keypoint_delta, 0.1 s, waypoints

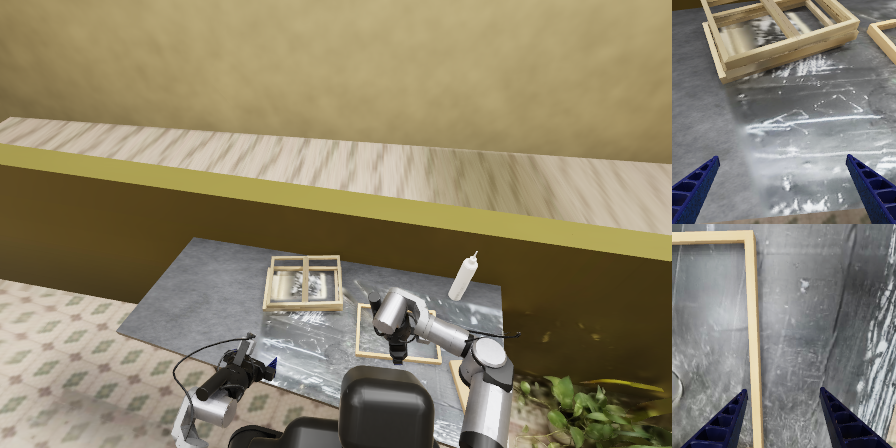R 251 1118 492, 30 95 -3, -9 0 -100, 59. L -212 1091 479, 29 56 77, 93 1 -36, 103. Camera 1245, 2 71 70, 100 -3 0

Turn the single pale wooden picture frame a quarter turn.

done
